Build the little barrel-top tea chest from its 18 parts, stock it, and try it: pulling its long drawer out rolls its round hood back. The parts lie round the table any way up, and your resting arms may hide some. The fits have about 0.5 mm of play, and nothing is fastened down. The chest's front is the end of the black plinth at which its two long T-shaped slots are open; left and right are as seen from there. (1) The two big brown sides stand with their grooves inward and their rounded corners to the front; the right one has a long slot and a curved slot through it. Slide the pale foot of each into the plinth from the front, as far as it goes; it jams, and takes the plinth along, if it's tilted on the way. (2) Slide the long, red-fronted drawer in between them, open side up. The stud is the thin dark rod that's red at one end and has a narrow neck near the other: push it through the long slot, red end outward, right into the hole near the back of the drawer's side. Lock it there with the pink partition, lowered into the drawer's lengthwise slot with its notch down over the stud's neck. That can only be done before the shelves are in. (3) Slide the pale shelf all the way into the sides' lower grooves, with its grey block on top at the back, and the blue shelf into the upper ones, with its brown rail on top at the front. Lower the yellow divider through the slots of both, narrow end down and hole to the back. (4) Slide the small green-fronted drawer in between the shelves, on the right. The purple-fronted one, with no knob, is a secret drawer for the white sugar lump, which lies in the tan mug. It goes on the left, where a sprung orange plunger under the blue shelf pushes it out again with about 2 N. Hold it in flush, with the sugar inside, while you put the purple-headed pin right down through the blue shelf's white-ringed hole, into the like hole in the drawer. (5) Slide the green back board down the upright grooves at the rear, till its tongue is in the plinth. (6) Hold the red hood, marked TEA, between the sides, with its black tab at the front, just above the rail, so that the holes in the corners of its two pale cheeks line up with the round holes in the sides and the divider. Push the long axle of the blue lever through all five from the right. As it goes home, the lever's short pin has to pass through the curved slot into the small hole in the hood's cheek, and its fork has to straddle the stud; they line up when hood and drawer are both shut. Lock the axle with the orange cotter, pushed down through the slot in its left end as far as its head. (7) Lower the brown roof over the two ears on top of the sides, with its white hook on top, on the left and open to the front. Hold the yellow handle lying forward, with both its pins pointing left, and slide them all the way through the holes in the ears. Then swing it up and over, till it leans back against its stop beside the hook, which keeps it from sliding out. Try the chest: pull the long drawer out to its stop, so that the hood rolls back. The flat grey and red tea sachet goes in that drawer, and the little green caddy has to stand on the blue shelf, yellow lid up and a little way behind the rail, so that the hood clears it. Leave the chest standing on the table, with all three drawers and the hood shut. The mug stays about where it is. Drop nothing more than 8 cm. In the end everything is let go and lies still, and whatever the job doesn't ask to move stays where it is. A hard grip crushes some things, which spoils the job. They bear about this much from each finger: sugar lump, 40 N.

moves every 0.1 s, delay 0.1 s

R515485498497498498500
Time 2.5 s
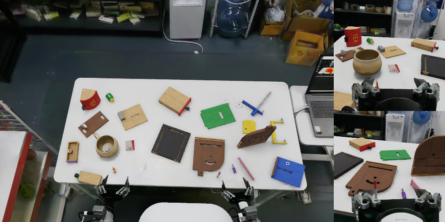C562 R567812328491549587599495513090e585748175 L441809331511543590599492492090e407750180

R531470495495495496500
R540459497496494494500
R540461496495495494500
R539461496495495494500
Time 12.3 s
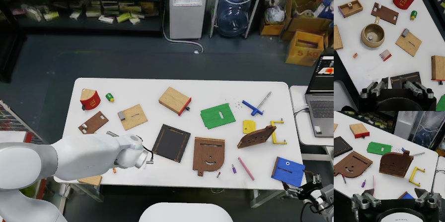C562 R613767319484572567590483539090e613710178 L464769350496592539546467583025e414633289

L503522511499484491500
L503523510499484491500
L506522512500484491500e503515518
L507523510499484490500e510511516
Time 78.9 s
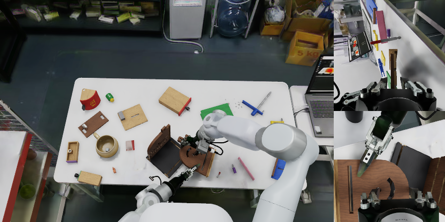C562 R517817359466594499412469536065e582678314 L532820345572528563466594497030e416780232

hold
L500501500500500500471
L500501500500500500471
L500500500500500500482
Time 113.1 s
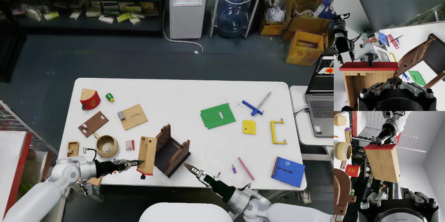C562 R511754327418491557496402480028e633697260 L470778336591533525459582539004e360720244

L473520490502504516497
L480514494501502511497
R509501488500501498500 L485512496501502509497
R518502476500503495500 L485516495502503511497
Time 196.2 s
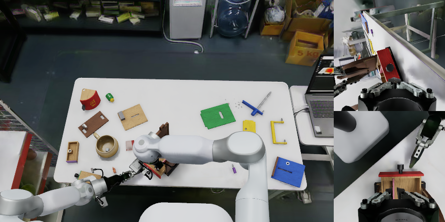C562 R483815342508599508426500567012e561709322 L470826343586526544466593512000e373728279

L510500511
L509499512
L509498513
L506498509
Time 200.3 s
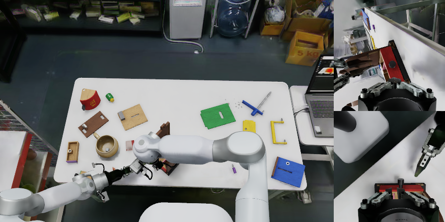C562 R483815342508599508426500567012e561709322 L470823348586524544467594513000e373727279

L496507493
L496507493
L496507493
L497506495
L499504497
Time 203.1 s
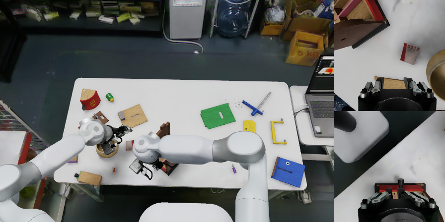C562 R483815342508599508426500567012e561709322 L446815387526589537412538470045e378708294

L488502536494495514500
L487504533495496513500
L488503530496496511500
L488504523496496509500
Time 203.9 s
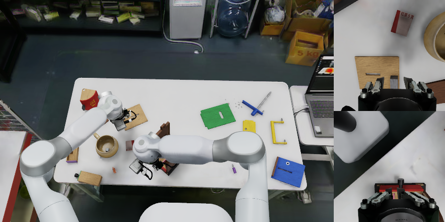C562 R483815342508599508426500567012e561709322 L438819404497596527409509459045e398710312

L496501510499499503500
L495501508499498504500
L497502507498498503500
L499502507498499503500
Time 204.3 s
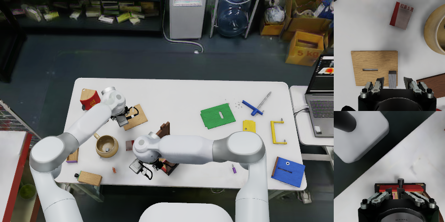C562 R483815342508599508426500567012e561709322 L437819407493597525410504457045e403711315

L496502507499499503500
L498502504
L499501502
hold
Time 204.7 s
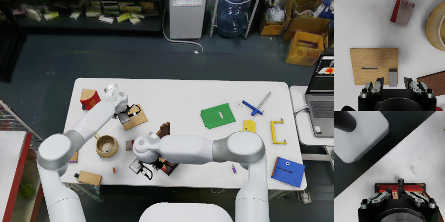C562 R483815342508599508426500567012e561709322 L436820409489597523410501456045e407712317

hold
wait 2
L500509501
L499517503
L499514500
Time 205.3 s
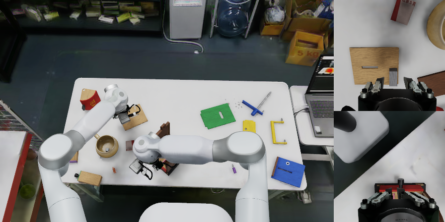C562 R483815342508599508426500567012e561709322 L436823410490597524410501457045e408713317

L498512501
L499511503
L499513501
L499509500
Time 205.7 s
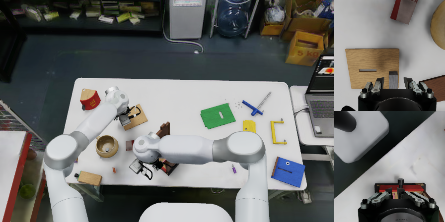C562 R483815342508599508426500567012e561709322 L436828410490597523410501456045e411716317

L499507501
L499507501
L499506501
L499506500
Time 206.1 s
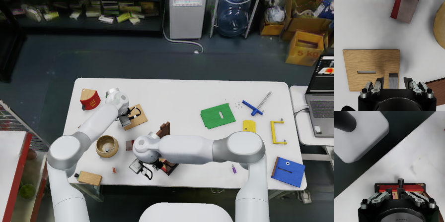C562 R483815342508599508426500567012e561709322 L435830410490597523410501456045e412718318

L499507501
L500507501
L500503500
hold
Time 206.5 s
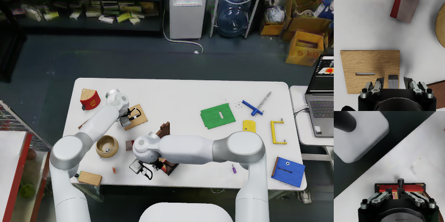C562 R483815342508599508426500567012e561709322 L435833411490597523410501456045e413719318

L500500500500500500460
L500500500500500500460
L499500500499500500467
L499500500500500500480
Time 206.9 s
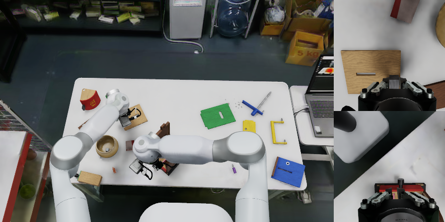C562 R483815342508599508426500567012e561709322 L435833411490597523410501457022e414719318

L499500500500499500480
L500500500500500500480
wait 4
R509498488503501508500
R517497477505502516500
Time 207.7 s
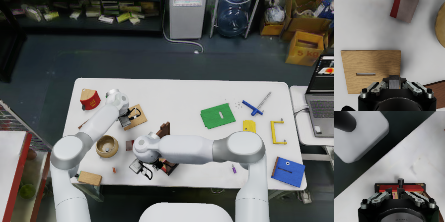C562 R483814342505599510426497567012e565710320 L435833411489597523410501456022e414719318

R523495468505502517500
R520492467507503517500
R521489471508503517500
R523489473508503516500e567520452
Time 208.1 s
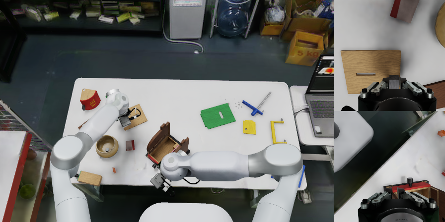C562 R493811331480595523434469569012e595715307 L435833411490597523410501456022e414719318

R522490479509505516500e561521446
R521492481509506515500
R523493489511505513500
R522494494512505513500
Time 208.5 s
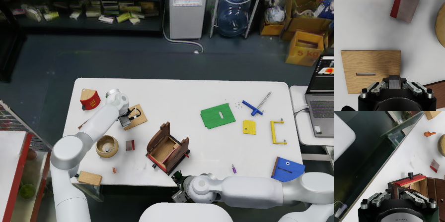C562 R501807327464585539447447566012e615721288 L435833411490597523410501456022e414719318

R522499499512506512500
R520502502512505510500
R513504500507503505500e512508470
R510504502506502503500e507510476
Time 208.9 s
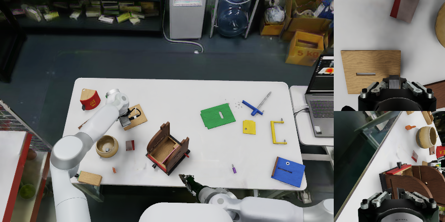C562 R509806328455569557461428557012e626722268 L435833411490597523410501456022e414719318

R507499509509503505500
R510502509509503504500
R507502505506502503500
R505502504505501502500
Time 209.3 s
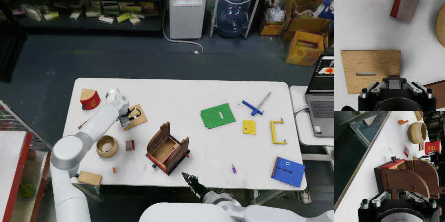C562 R511804331453559566467419549012e628725261 L435833411490597523410501456022e414719318

R503500505506500502500
R504500505506501502500e501509487
R504501505506501502500e501510485
R504499507506501503500
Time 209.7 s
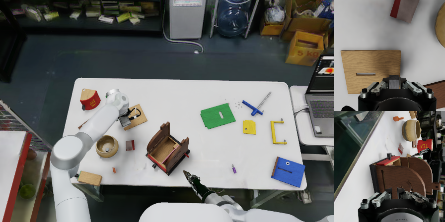C562 R512803334452550572471413540012e628727258 L435833411490597523410501456022e414719318

R503500505504501501500
R502501502
hold
hold
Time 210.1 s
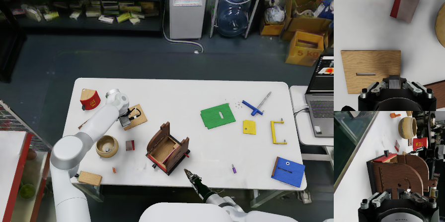C562 R513803335452547574472412538012e628728256 L435833411490597523410501456022e413719318

hold
L500494500
L500488500
L500484501
L500483501
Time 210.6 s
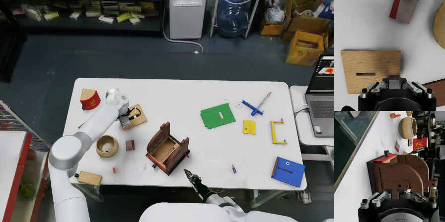C562 R513803335452547574472412538012e628728256 L435830410489597523410500457022e412717318

L506466494500508500490
L511450488500516500490
L513441487501519499490
L514443484501520500490
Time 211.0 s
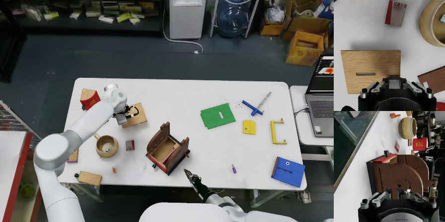C562 R513803335452547574472412538012e628728256 L438813406494597524404501473022e402707315

L513445483501520500490
L514445484500520500490
L513447484500520500490
L514448485501519499490
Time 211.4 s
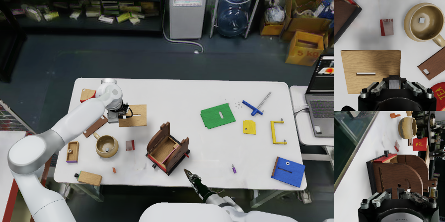C562 R513803335452547574472412538012e628728256 L443792399501597525400500503022e395690310

L512453484501519500490
L503454484501520503490
L499458484501519504490e537415485
L498461484501518504490
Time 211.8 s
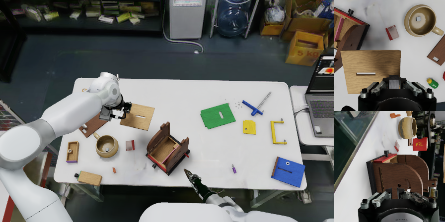C562 R513803335452547574472412538012e628728256 L451776393511597524404504528022e400664306

L502466483501518503490
L506470483500519501490e514467482
L509475483500519500490e509475485
L508478484501518501490
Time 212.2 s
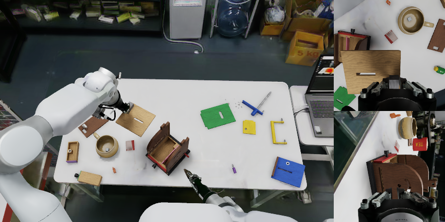C562 R513803335452547574472412538012e628728256 L454761385516597520418501557022e408646299

L510484482500518500490
L513486483500519499490
L514491484500519499490e512485492
L514494483500519499490e517483494
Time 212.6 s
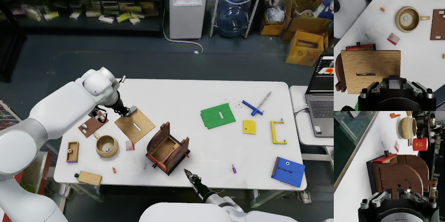C562 R513803335452547574472412538012e628728256 L458757379520597516435501576022e408642295

L508502482500519502490
L508506483500518501490
L512511482500519500490
L512515482500519500490
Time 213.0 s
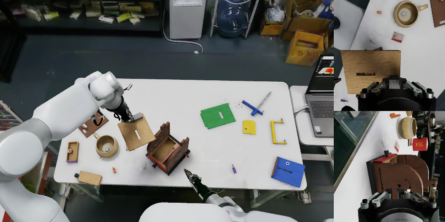C562 R513803335452547574472412538012e628728256 L463758372524597510462500593022e412638294

L513521480499519500490
L514524480499519499490
L514528480499519499490
L513531480499519500490
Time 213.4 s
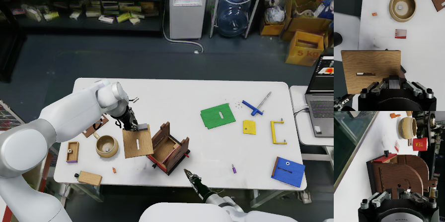C562 R513803335452547574472412538012e628728256 L467765365525597504486500599022e413640297

L509520487499511500490
L508521488499510500490e497513510
L510527488500514499490e497518513
L511525486499512499490
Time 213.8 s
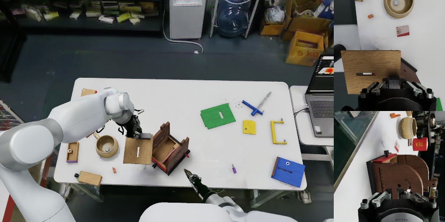C562 R513803335452547574472412538012e628728256 L470777359525597498510500600022e414645302

L509525487499511500490
L511529488500514499490
L509530487499512499490e501520514
L508530487499511500490e500522514
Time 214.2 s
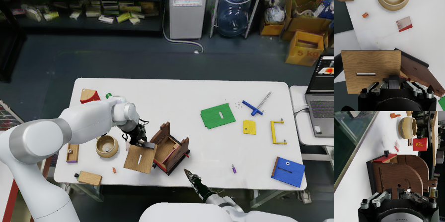C562 R513803335452547574472412538012e628728256 L473786355524597493526500597022e416651307

L511531488500513499490
L511532487499513499490
L510532488499512500490
L509533489500512500490e503527514
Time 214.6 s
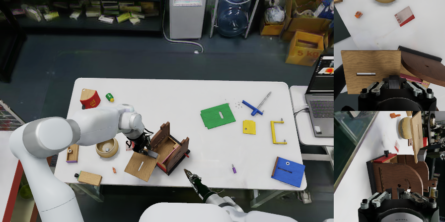C562 R513803335452547574472412538012e628728256 L476800350522597488545500589022e418660313

L509532488500512499490e499528513
L508521491499506498490
L506516494499505499490
L506516496500506500490
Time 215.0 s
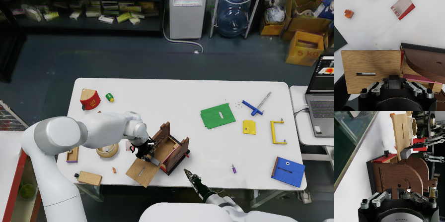C562 R513803335452547574472412538012e628728256 L478810346521597485555501583022e420667317

L506516494500506500490
L505513495500505500490e496516504
L503511496500504500490e492516503
L505509496
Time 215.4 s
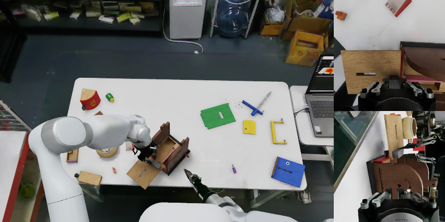C562 R513803335452547574472412538012e628728256 L480816344519597484563501578022e421672319

L504507497499502499490
L503507498500503499490
L503507498
L503507497500502500490
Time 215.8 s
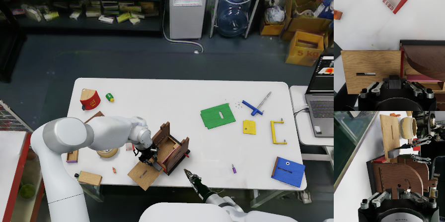C562 R513803335452547574472412538012e628728256 L481819343519597483565500576022e421676320

L502504498e495509501
L501502499e493507500
L502500499
hold
